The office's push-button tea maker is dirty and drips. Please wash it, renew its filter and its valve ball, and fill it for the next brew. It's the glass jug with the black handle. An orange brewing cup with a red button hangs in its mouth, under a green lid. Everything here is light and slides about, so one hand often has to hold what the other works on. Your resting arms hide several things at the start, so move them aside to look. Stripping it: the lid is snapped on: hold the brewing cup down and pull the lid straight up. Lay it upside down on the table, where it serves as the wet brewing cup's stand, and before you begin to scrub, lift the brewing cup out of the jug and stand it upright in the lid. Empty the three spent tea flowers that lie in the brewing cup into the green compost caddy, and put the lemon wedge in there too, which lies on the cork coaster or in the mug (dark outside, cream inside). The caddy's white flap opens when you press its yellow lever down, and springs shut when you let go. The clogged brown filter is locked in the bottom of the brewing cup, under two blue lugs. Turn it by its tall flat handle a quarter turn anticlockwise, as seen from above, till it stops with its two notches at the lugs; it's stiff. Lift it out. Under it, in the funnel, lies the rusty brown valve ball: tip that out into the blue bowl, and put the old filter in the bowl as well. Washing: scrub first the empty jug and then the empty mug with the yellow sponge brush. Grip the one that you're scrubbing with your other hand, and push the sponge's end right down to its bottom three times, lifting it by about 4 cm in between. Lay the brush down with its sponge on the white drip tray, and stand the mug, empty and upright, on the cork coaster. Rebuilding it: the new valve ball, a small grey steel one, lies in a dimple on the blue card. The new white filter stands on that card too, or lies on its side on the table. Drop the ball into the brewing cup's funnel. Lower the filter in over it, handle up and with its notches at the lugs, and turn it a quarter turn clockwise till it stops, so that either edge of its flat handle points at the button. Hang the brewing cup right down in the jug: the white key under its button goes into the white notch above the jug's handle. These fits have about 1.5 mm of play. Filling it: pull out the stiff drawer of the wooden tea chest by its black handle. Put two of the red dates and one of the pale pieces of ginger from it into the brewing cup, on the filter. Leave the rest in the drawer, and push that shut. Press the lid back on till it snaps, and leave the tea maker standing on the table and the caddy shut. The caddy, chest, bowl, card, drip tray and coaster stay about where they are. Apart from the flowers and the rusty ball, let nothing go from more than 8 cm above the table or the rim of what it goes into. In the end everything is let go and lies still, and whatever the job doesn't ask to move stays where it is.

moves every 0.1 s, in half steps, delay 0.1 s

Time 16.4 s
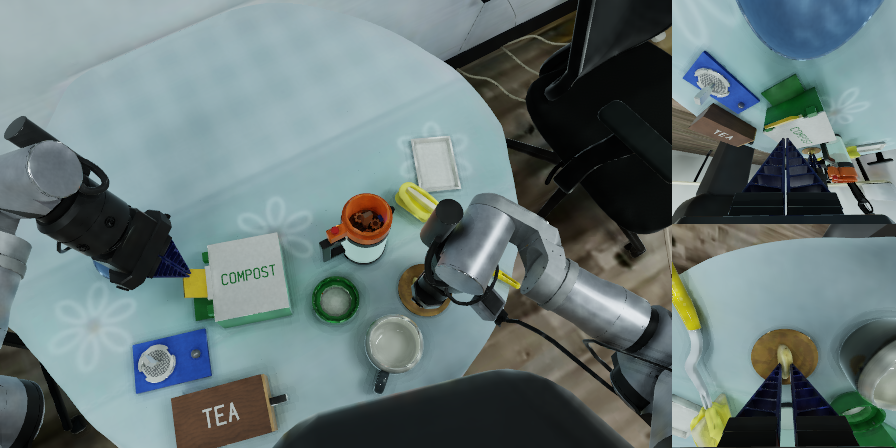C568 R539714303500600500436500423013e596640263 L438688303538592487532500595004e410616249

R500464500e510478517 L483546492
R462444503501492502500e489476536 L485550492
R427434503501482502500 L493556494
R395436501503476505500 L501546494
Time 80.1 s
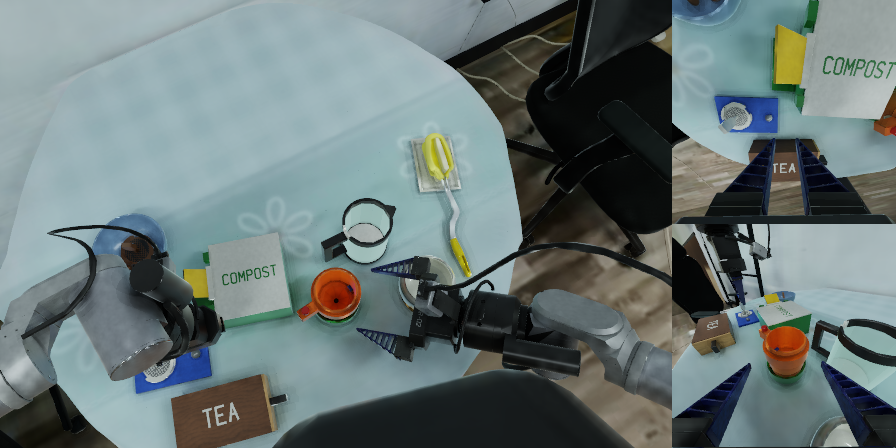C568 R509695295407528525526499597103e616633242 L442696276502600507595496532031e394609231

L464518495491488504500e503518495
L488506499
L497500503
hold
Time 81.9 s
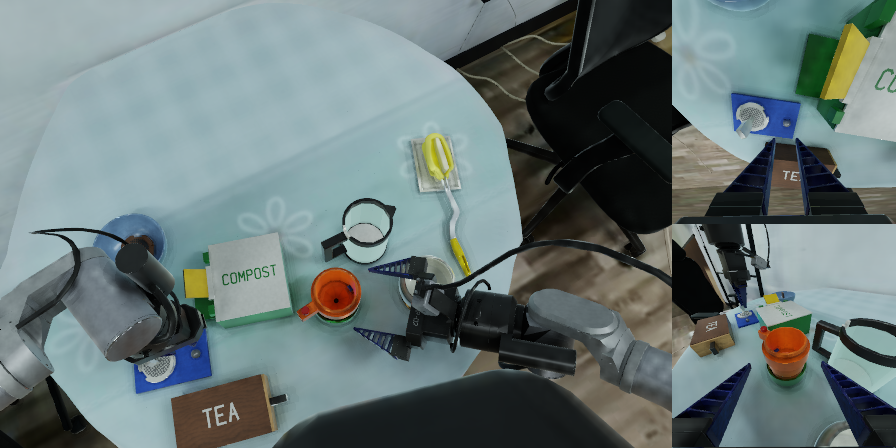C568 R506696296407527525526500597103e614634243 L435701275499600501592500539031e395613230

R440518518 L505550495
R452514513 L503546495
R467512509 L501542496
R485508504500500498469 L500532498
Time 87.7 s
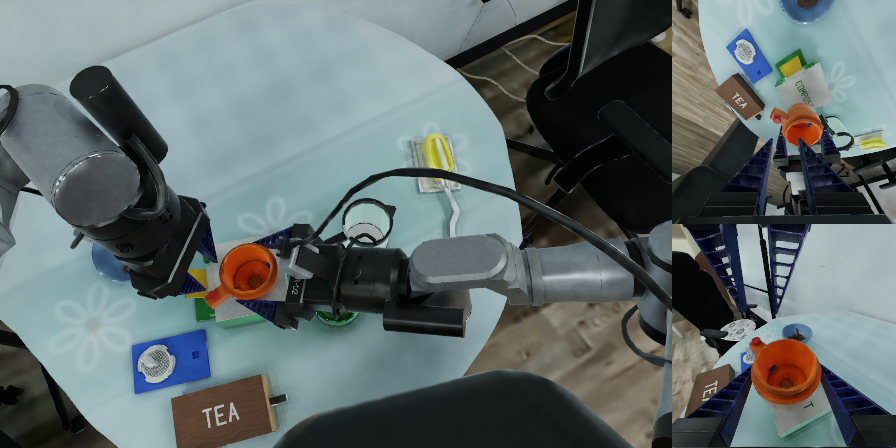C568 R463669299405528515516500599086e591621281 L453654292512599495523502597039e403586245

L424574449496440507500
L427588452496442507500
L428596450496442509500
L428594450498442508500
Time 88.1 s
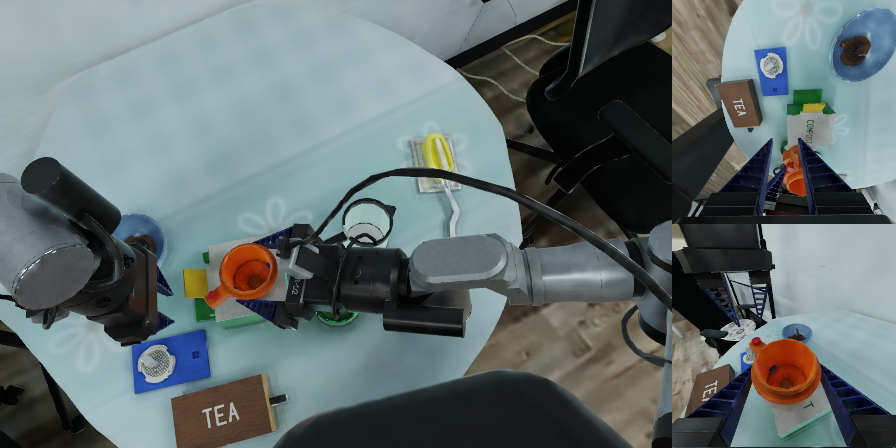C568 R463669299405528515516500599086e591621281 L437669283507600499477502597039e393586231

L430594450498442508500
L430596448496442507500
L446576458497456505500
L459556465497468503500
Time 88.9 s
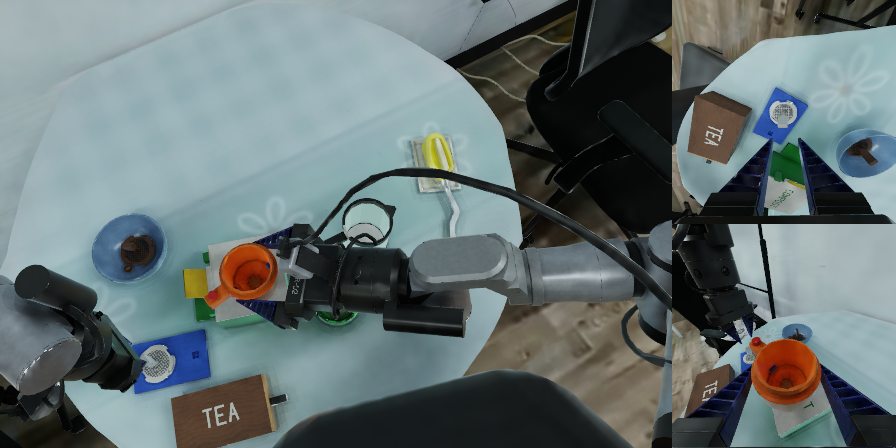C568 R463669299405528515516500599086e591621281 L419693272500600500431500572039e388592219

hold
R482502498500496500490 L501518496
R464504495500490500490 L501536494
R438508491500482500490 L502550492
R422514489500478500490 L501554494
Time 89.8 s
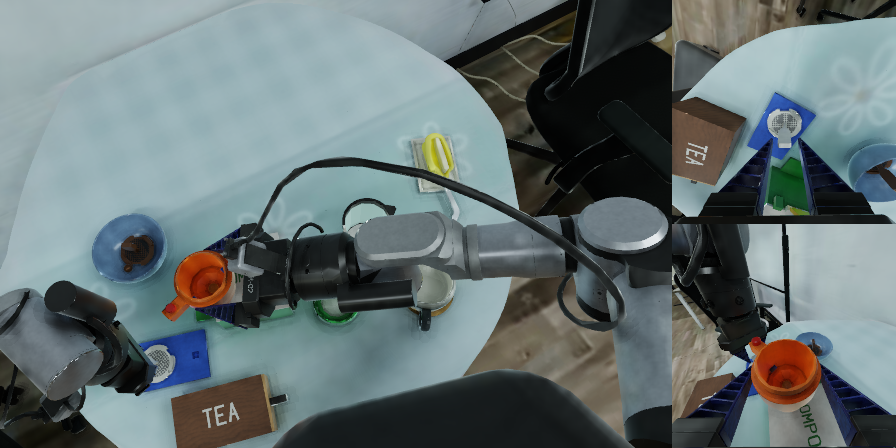C568 R445671297404527499499499600086e574621287 L419705271500600500431500572032e388598221

L500502500500502500482
L500500500500500500490
L500500498500500500490
L500502498500500500490
L500484498
L500466498
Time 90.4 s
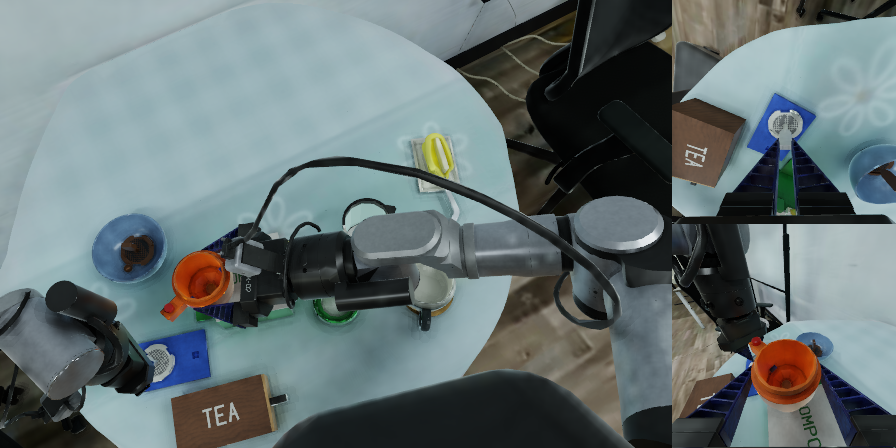C568 R445671297404528499499499600086e573621287 L419705271500600500431500573018e388597221

L503428505
L505402505
L504382509
L504374507
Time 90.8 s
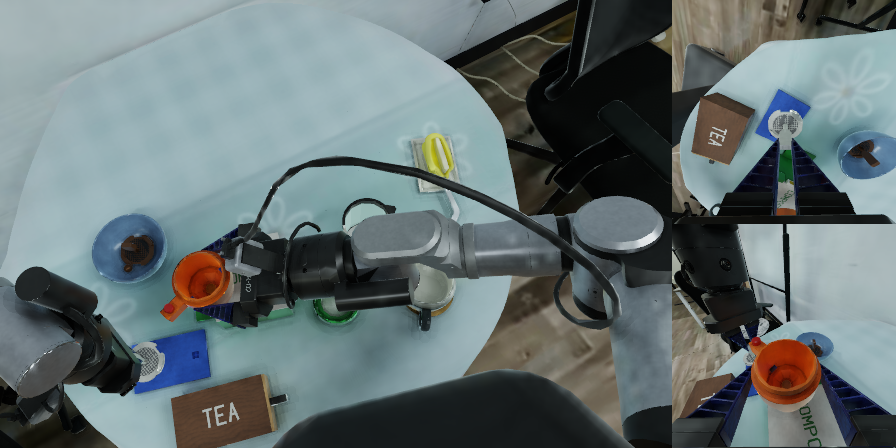C568 R445671297404528499499499600086e573621287 L419689270500600499431501572018e387590217

L504368509
L504368509e501462478
L512372519503500497490e503476495
L523378526501498494490
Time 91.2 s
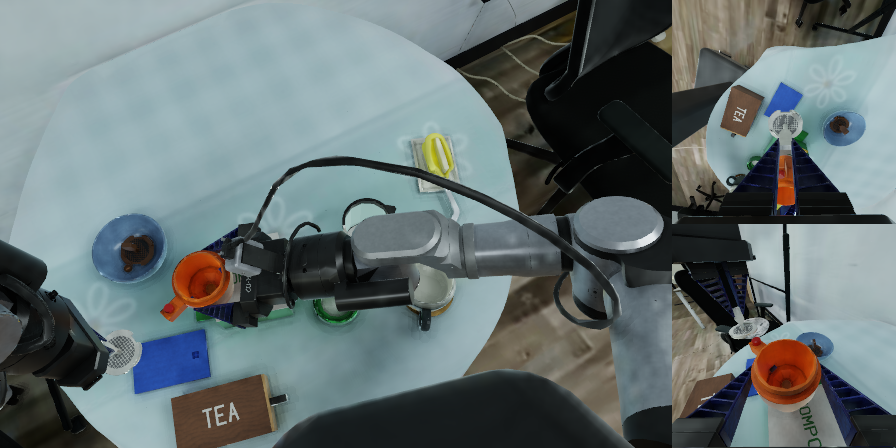C568 R445671297404528499498499600086e573621287 L420662271500600498431501572018e388581214

L550410555500494492490
L577442580499492487490
L590474588498492483490
L591488592498490483490
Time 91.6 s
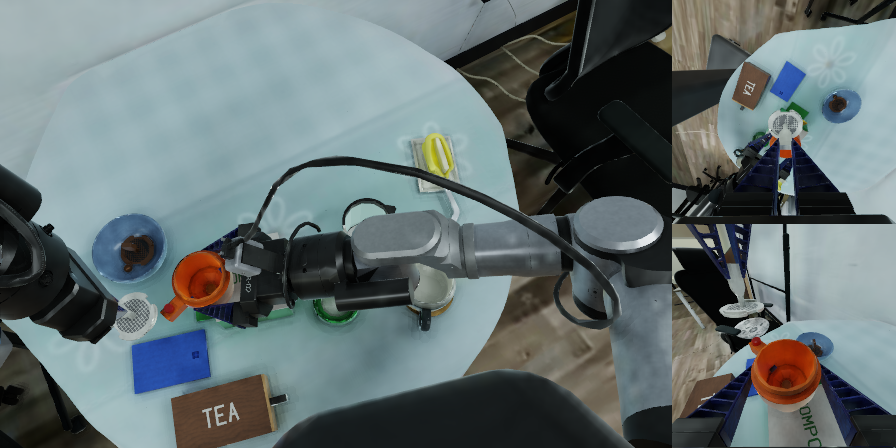C568 R445671297404528499498499600086e573621287 L432647283508600497428508569018e392582226

L575510574495492486490
L558524559496494491490
L527528531499496496490
L508526508
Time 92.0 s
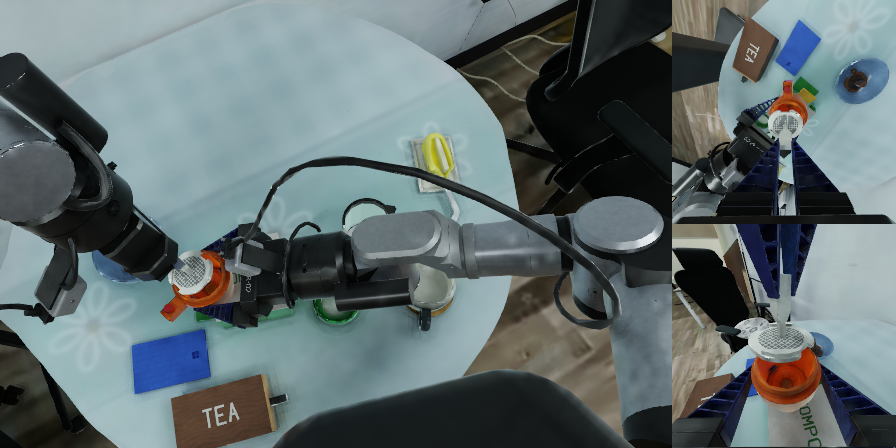C568 R445671297404528499498499600086e573621287 L447649297517598495426516565018e399587242

L498516500
L499506498
hold
hold
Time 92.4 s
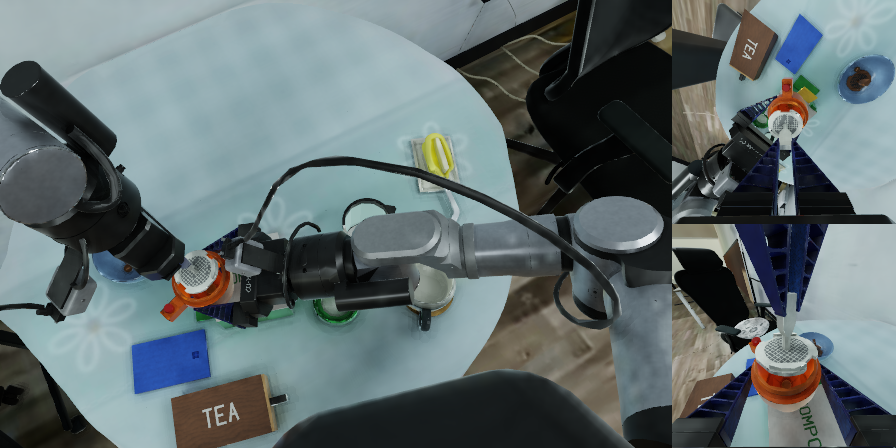C568 R445671297404528499498499600086e573621287 L447652297517598495425516565018e400588242

L500504500
L500506498
L503510497
L503512497
L501514496
L499516498
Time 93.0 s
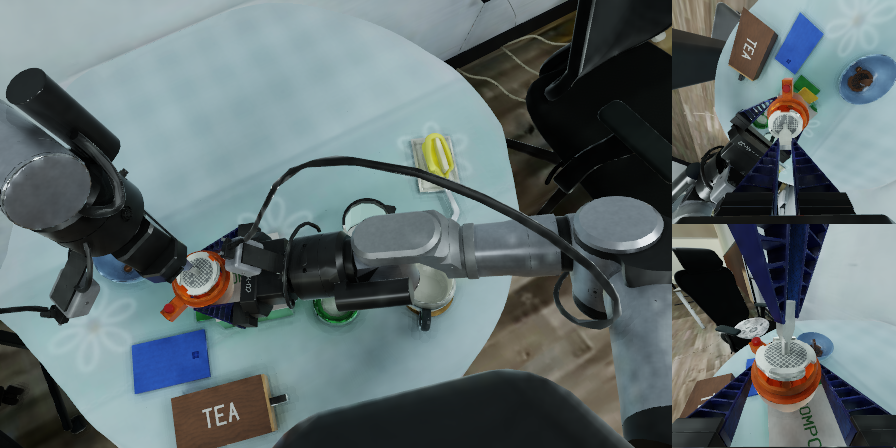C568 R445671297404528499498499600086e573621287 L447654297517598496425516565018e399589242

L496516499
L498514500
L500514500501498504490
L502516499502500507490
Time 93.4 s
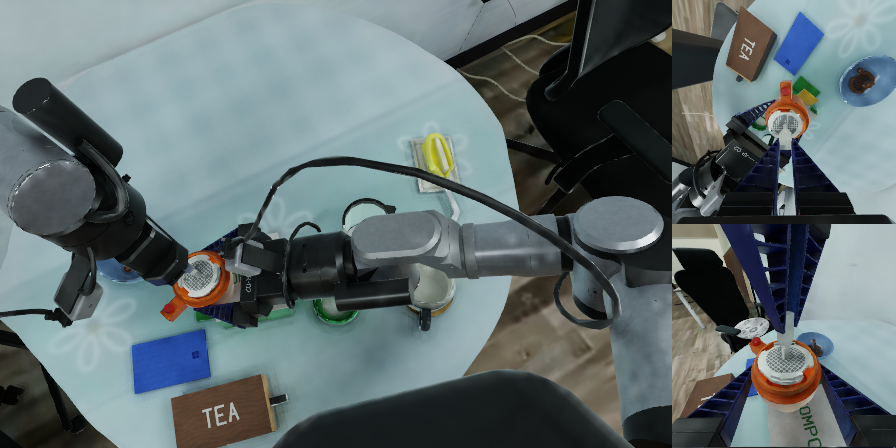C568 R445671297404528499499499600086e573621287 L447657297516599496425515564018e399590242

L502512499
L502510499501500506490
L504514499502500509490
L504510499502502509490
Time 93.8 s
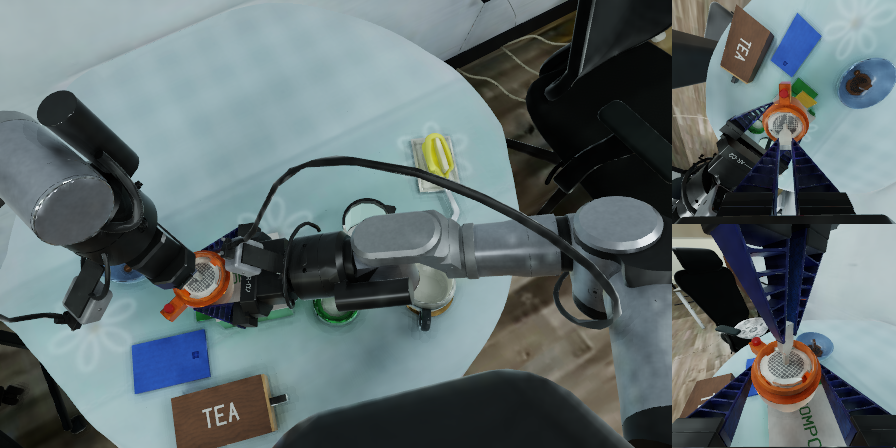C568 R445671297404528499499499600086e573621287 L447659297512599497424511564018e400590243

L504510499502502509490
L504512499502500509490
L502510499502500509490
L504510499502502509490
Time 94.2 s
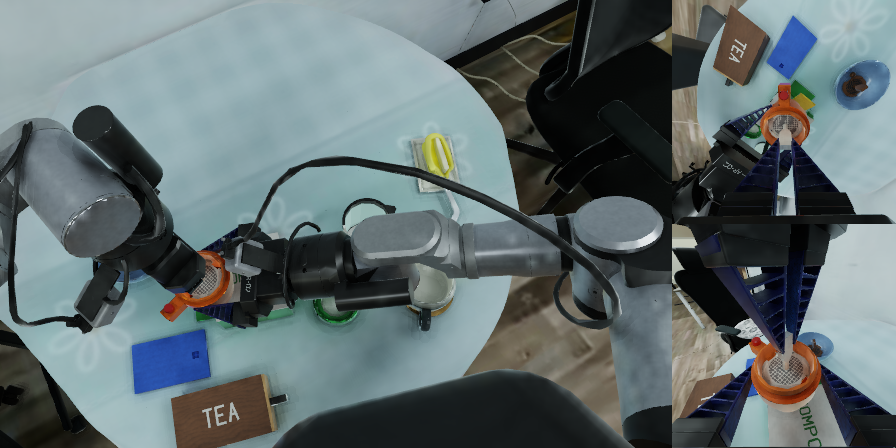C568 R445671297404528499498499600086e573621287 L447662297506600498423505564018e401591244

L504510499502502509490
L502510499502502509490
L502510499
L500512498
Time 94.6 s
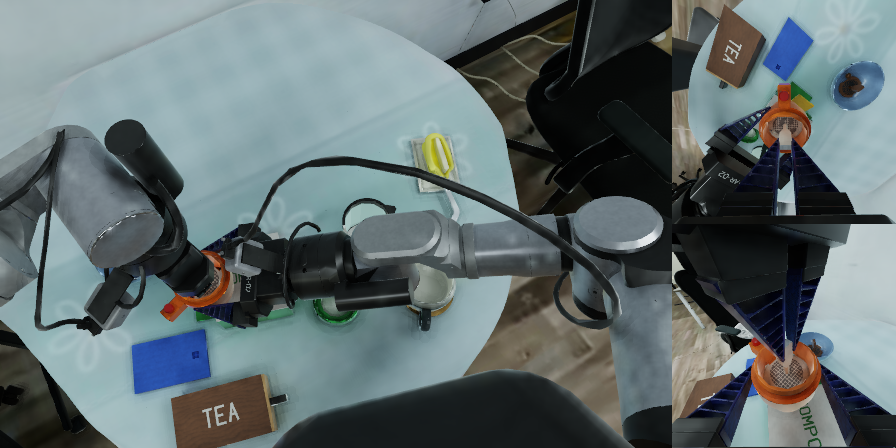C568 R445671297404528499498499600086e573621287 L448664297500600500424500565018e402591246

L500510500
L500514498
L500516498
L500514498
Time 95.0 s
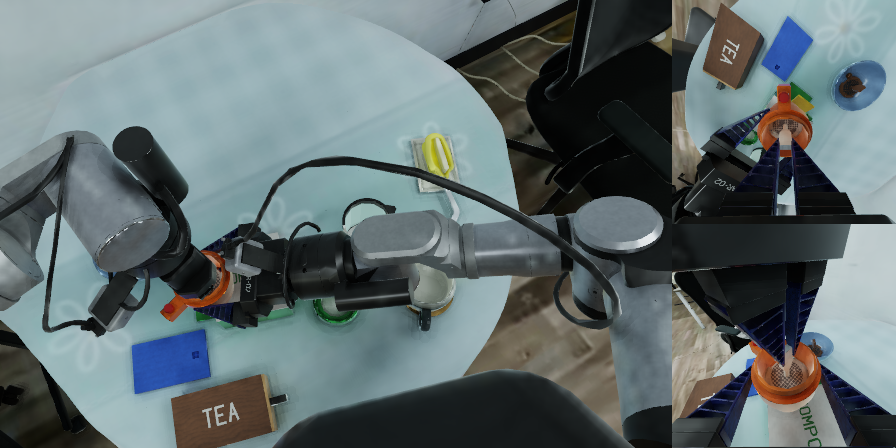C568 R445671297404528499498499600086e573621287 L448666297500600500424500565018e402592246

L500512500
L500514500
L500512498
L500512498
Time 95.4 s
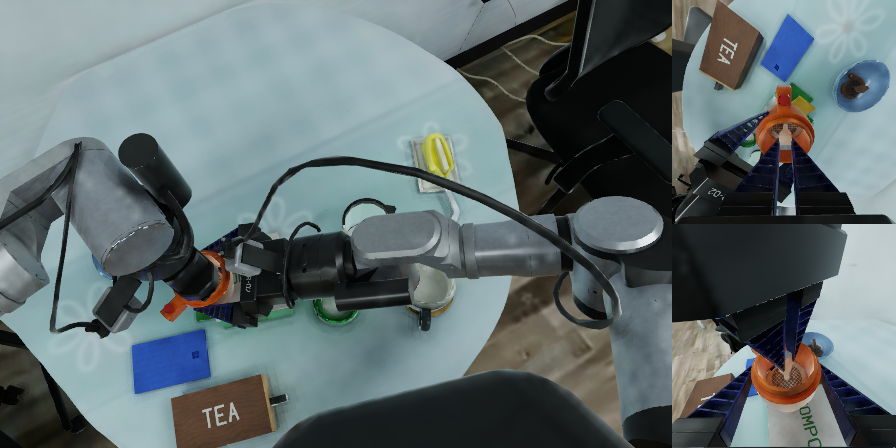C568 R445671297404528499498499600086e573621287 L448669297500600500424500565018e402593246

L500514500
L500512500
L500510500
L500506500
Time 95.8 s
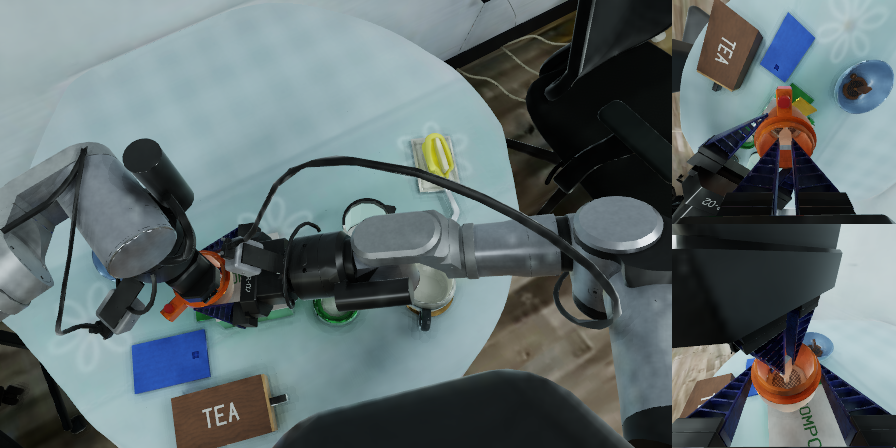C568 R445671297404528499498499600086e573621287 L448671297500600500424500565018e402594246

hold
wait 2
L500502500500514500490
R500498500500498500490 L500502500500528500490
R498498500500494500490 L500502498498546500490
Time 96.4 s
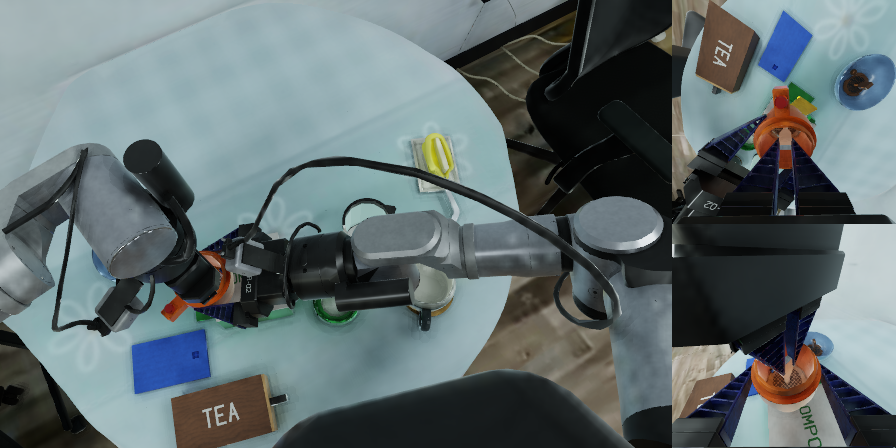C568 R445672297404528499498500600086e573621287 L448671297500600500429499571018e402594246

R498498500500492500490 L499500498498560500490
R498496500500492500490 L498500500500562500490
R498496500500492500490 L498500500500562500490
R498496500500490500490 L498500500500562502490
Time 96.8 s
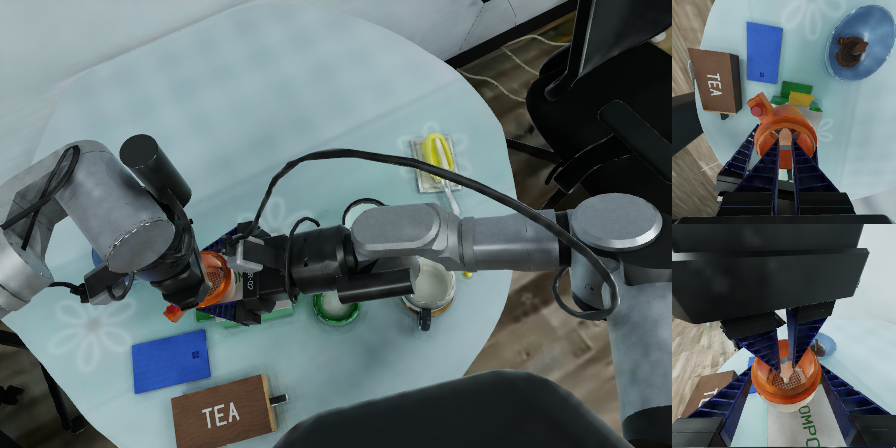C568 R445672297404528494494500600086e572620288 L448671297500600500467500594018e403595246

R496496499500490502490 L499500498500564502490
R496496499500492502490 L498500500500564500490e503514503
R498496501502494500490 L498498500500562500490e505514505
R498496501502492500490 L500500500500562500490
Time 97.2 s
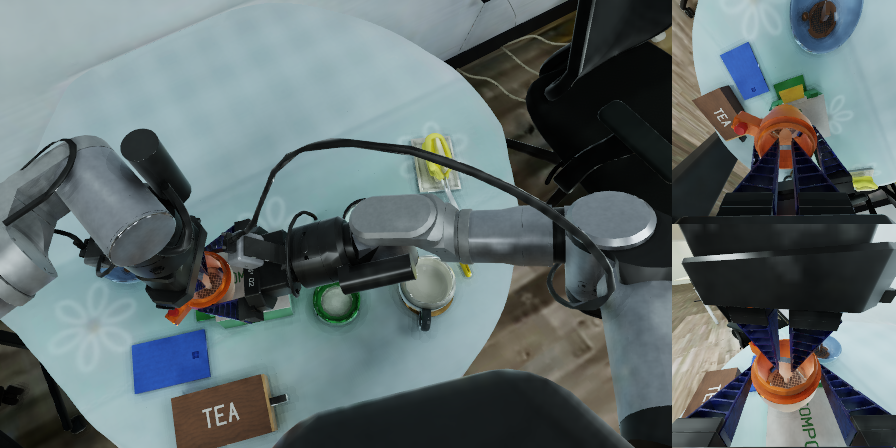C568 R445672296405528488487500599086e570620288 L448671296500600501516499599018e403596247

R498496500500490500490 L498500500500564502490
R498496500500494500490 L498500500500550502490
R498496501502496500490 L498498500500534502490
R498496501 L496500499498518501490
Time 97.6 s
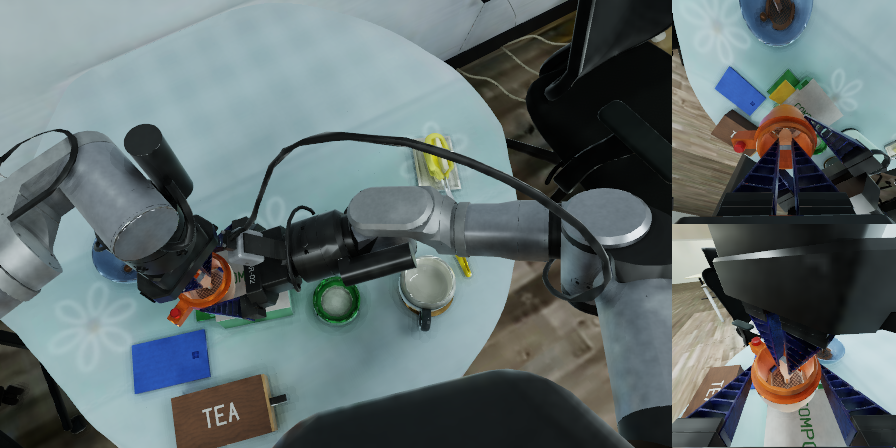C568 R445672296406528483483500598086e569619289 L449671296500600501554499584018e404597248

R498496501 L496500499
R498496500 L497500497
R498496500 L497498497
R498496500 L497498497
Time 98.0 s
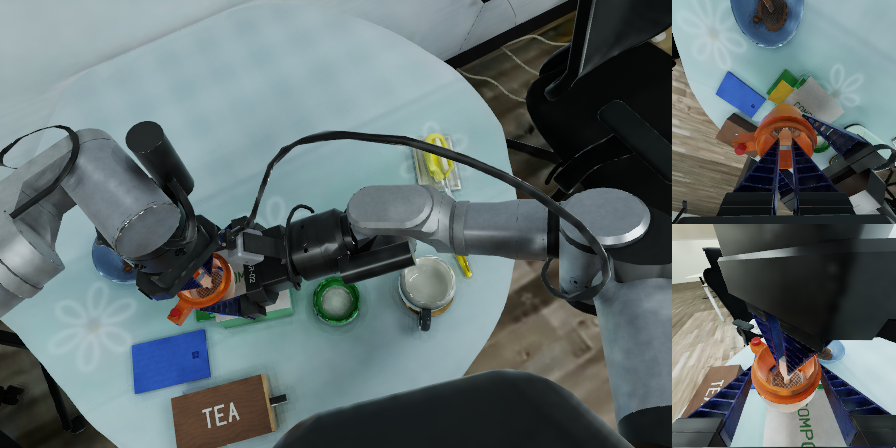C568 R445672296406528483482500598086e568619289 L449671296500600501559499581018e405597248

R498496500 L497500497
R498496500 L497500497
R498496500 L497500497
R498496500 L497500497500500500514
R498496500 L497500497500500500508
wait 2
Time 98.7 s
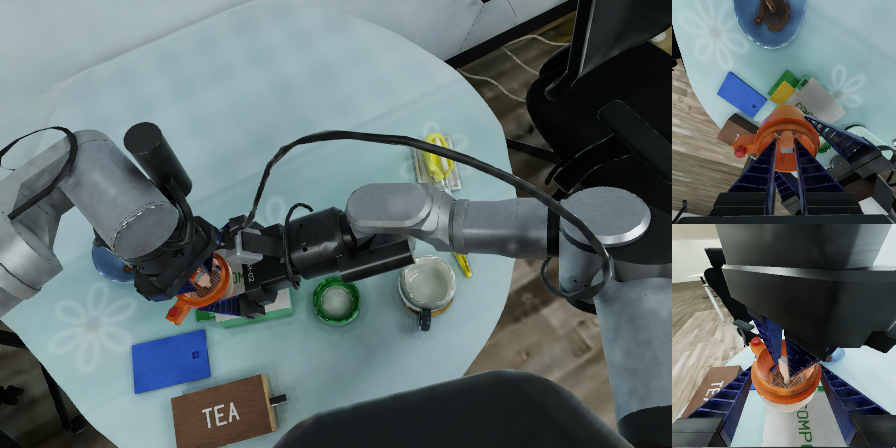C568 R445671296406528482481499598086e568618289 L448672296500600500558500581026e404597248

hold
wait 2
L502480500
L502460500
L501432504
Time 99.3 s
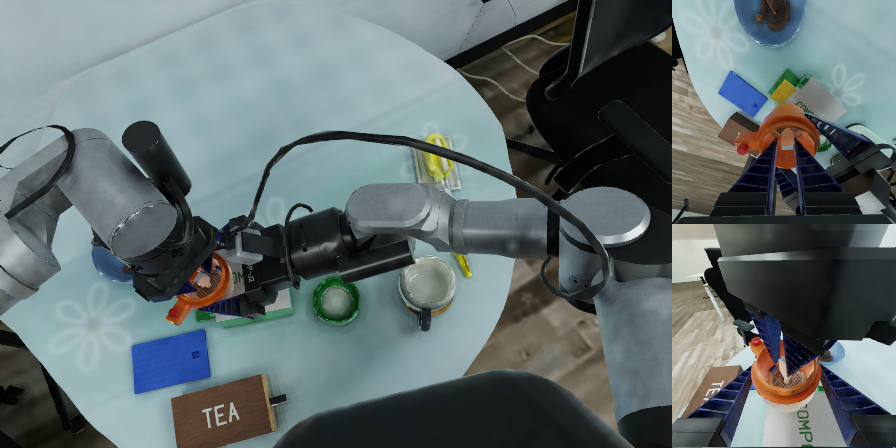C568 R445671296406528482481499598086e568618289 L448669296500600500559500581025e404596248

L500414502
L501424504
L501444506
R524498512500506500490 L500472502e504466499
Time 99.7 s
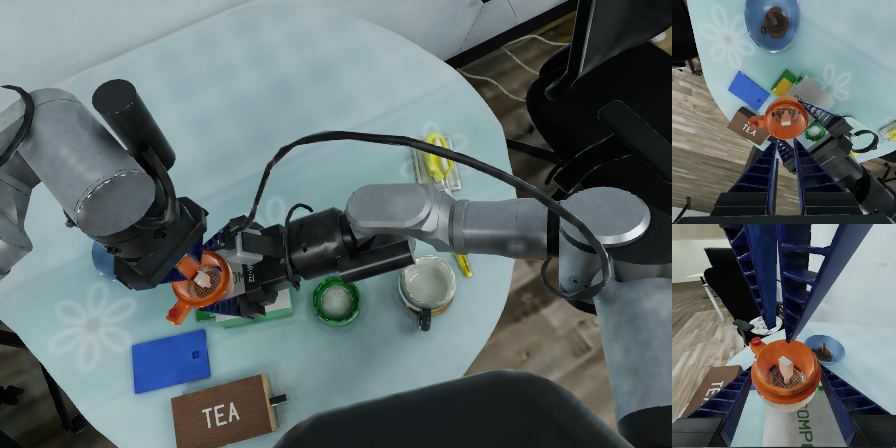C568 R445671296406528482481499598086e570618289 L448655296500600500559500581025e405589248

R547496526500512500490 L500490502e502470499
R584490545500522500490 L503508505510510502540
R607484552500528502490 L514516510518522500540
R614486556500530500490 L526530512530538497540
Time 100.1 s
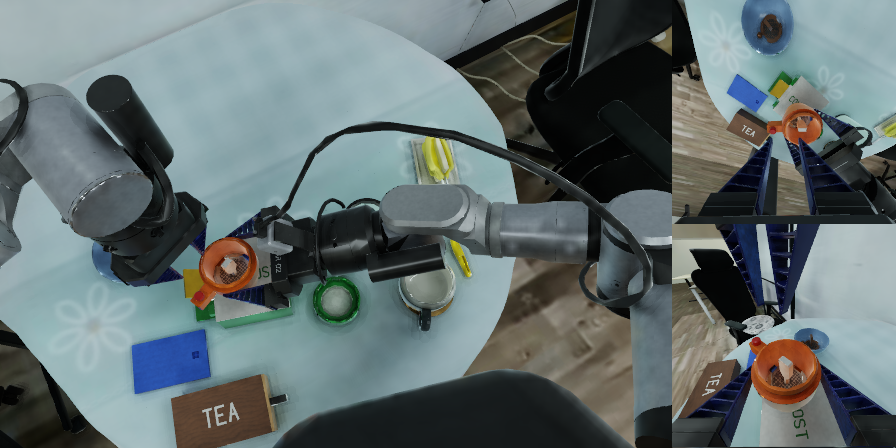C568 R458670303404528494493500600086e581617286 L449654297500600506563496578049e404586246

R612486554500528500490 L535540517538548497521
R612484554500528502490 L540544512540552497509
R614486554500530500490 L541542510538552497500
R616486555500530500490 L539544507538552497500
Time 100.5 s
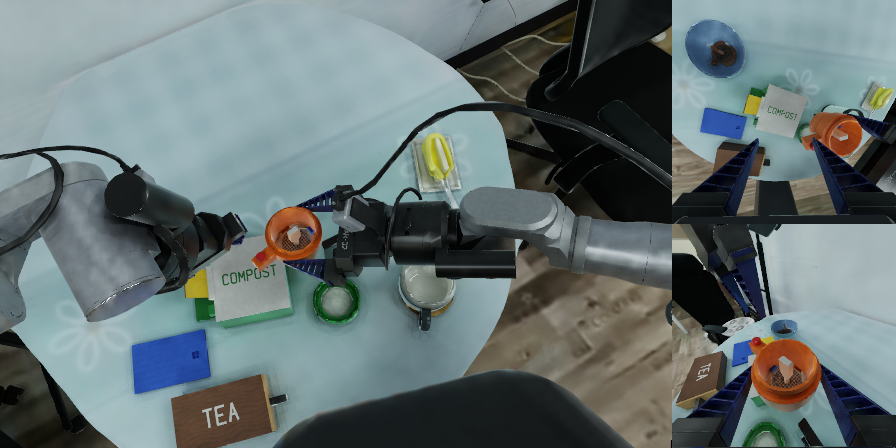C568 R482667315405528515515500599086e602615277 L456661302509594533585476547080e398590240

R616484557502528500490 L539546509540552495500
R605496552502526500490 L539548507538550495500
R592504545500524500490 L537548507536550496500
R552516523500512500490 L537546509538550497500
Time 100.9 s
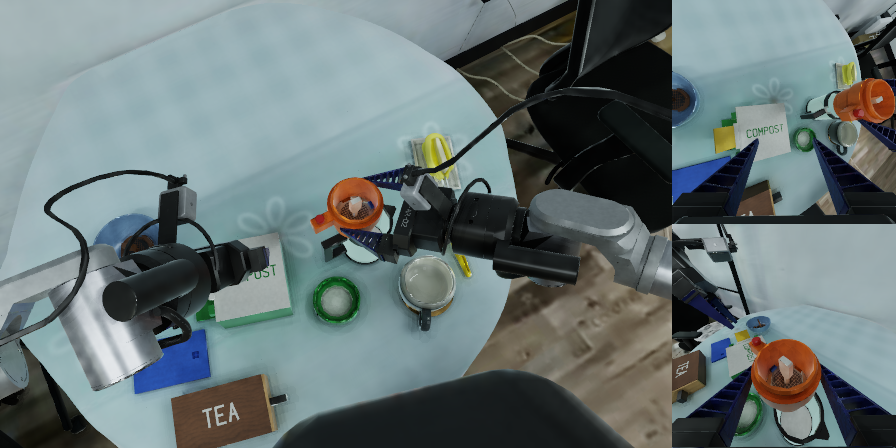C568 R505666326410528534535500594086e614613266 L465669306529579554594466501080e393597232

R517524508 L534546512538548497500e491554469
R500514500 L532550512538548497500e499552479
R501504502 L531548516538548495500
L529550515538548497500
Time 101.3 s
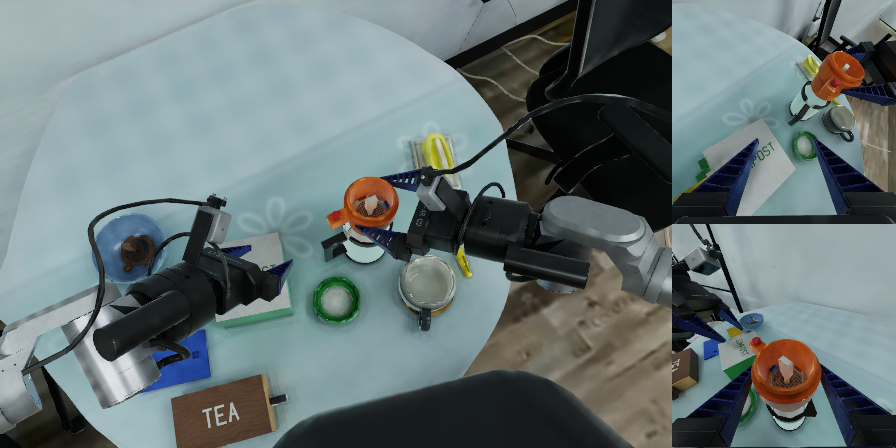C568 R509669328411528537538500592086e615615262 L474678309553560559584470454080e392606228

L528546519540548497500
L530544522542548498500
L526548521541550500500
L519540517533540502500
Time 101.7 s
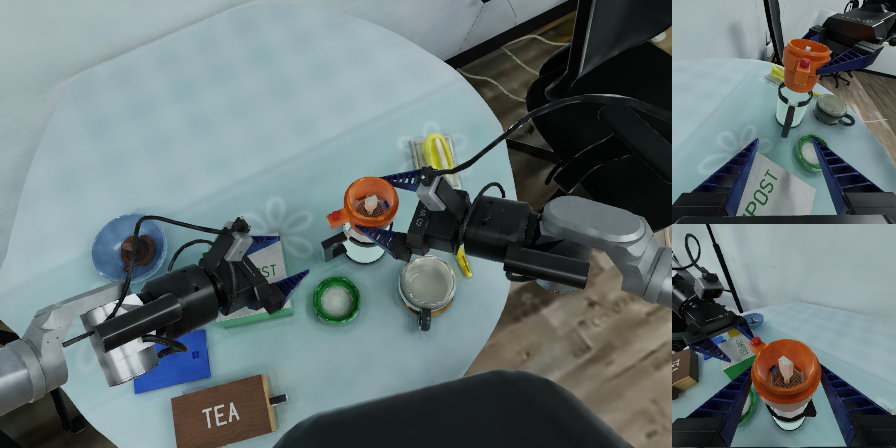C568 R509669328411528537538500592086e615615262 L483686312577540550559487420080e398609238

L508532518524526502500
L503516513512512501500
L497508505
L496502501
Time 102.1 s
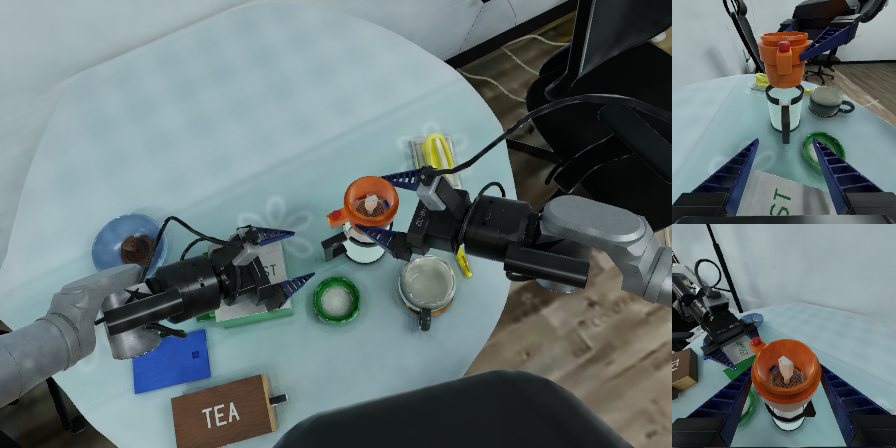C568 R509669328411528537538500592086e615615262 L485691314585533542544500410080e406615245

hold
hold
hold
R500502500 L513506507500500500460
R500506500500498502490 L528512513500498500460
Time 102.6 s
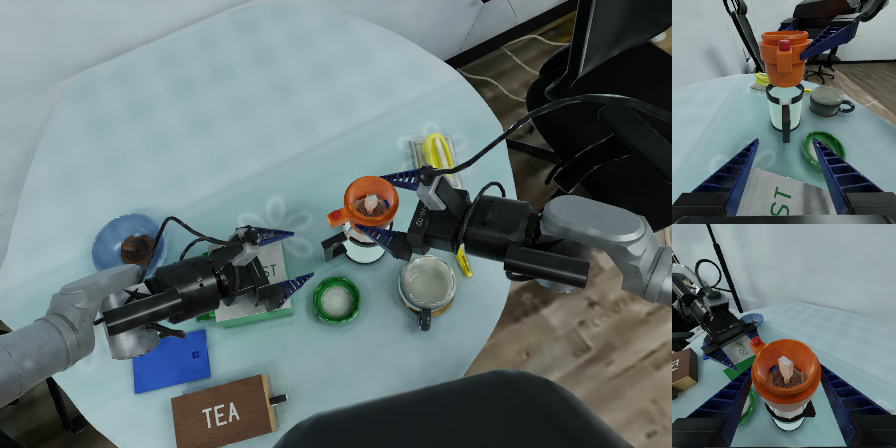C568 R509669328411528537538500592086e615615263 L485691314585534542544500410073e406615245

R500512500 L542516521500498500474
R501518502498498501490 L546520523500500500493
R502520500 L534514521
R502520500500498502490 L521510515
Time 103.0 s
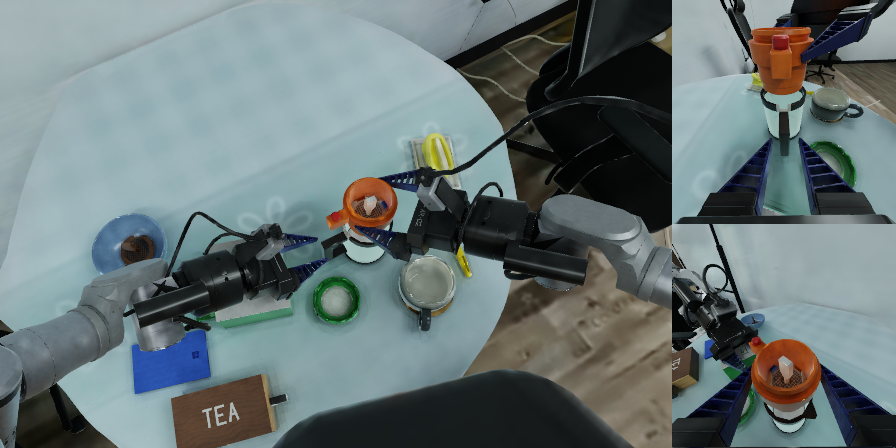C568 R508671329410526535536500593086e614617263 L494695317585534541544499410040e412619248

R500520498 L510504511500498500466e507514498
R502522500 L505500505500498500466
R502516500 L497500503500498500480
R502512499 L498500501500500500491
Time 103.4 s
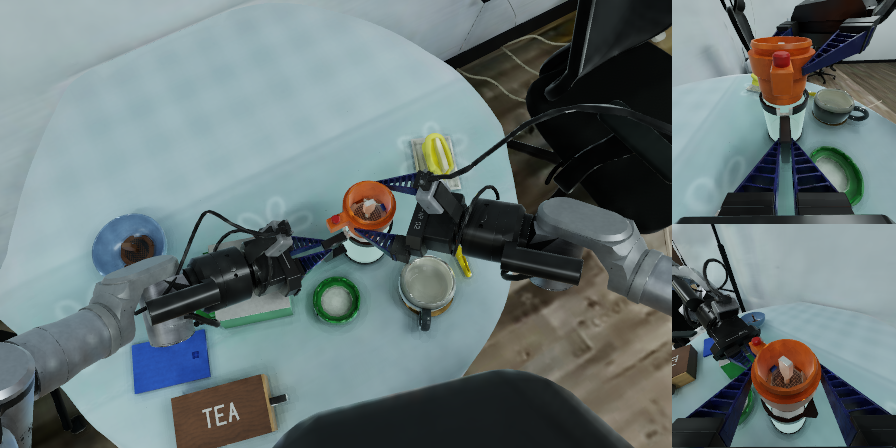C568 R508675329409525534535500594086e613620263 L496695319584534542545500411016e413621249

R502508499 L500500502500500500491
R502506499 L500502502500500500490
R500504498
hold
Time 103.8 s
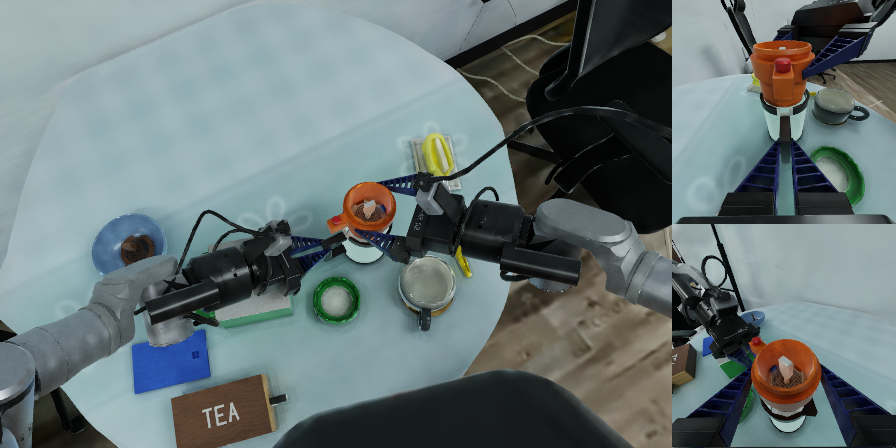C568 R508676329410525534535501594086e613621262 L496695319584533542545500410016e413621249

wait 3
R500504498
R500506498
R500510498498502500490
R500514498
R500512498
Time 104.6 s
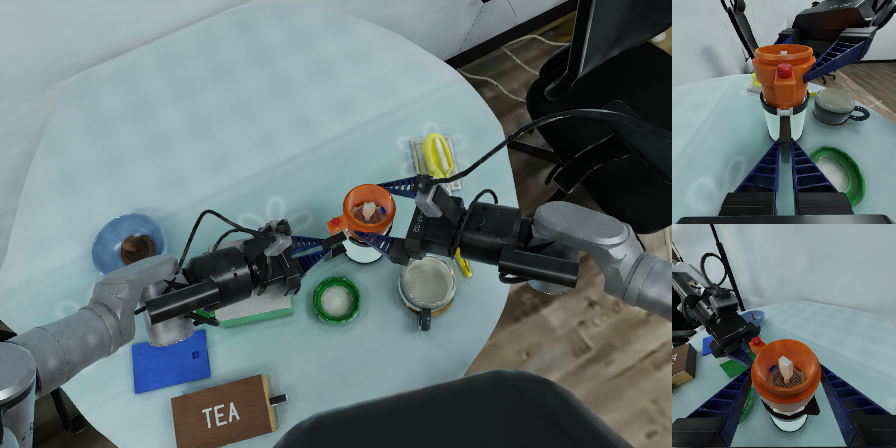C568 R508677328410526534536501593086e612622262 L496695319584533542545500410016e414621249

R502512500
R502514500
R500512498
R500512498
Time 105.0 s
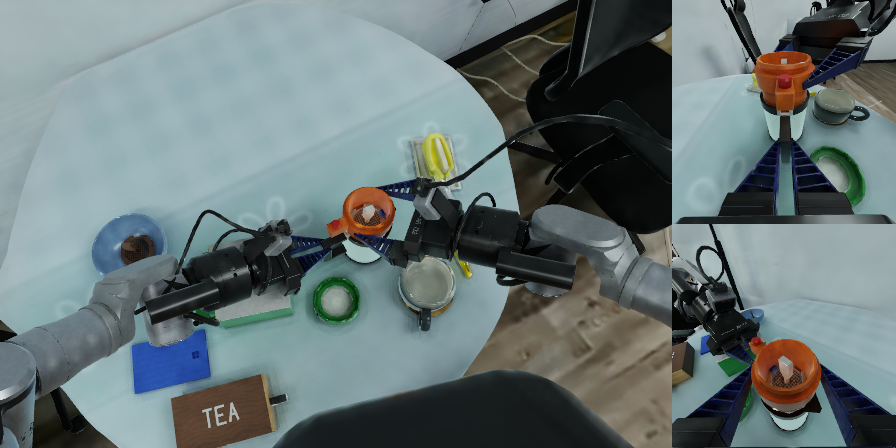C568 R508679328410526535536501593086e612624262 L496695319584533542545500410016e414621249

R500512500
R500512500
R500512498
R500514498
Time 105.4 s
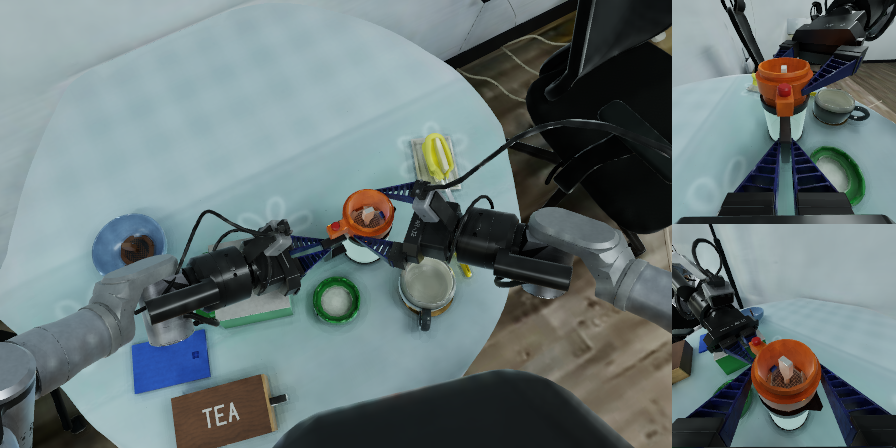C568 R508682328410526535536501593086e611625262 L496695319584533542545500410016e414621249

R500512498
R500512500
R500512500
R500512498
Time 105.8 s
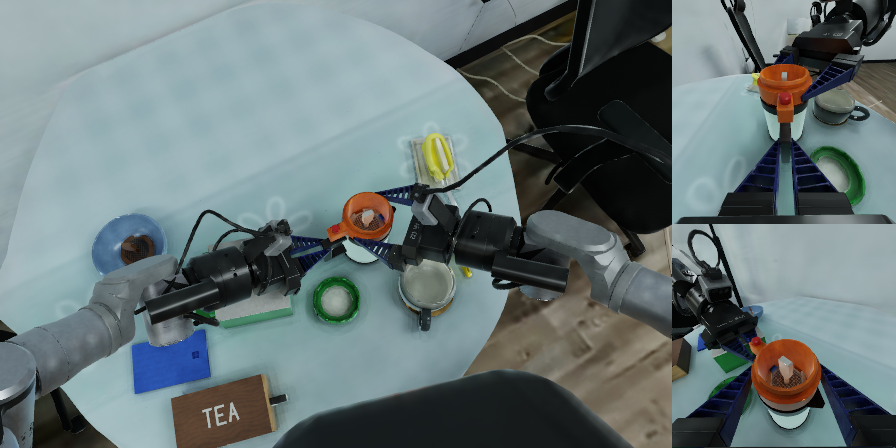C568 R508684328410526535536501593086e610627261 L496695319584533542545500410016e414621249

R500510498
R500510498
R500510498
R502508499
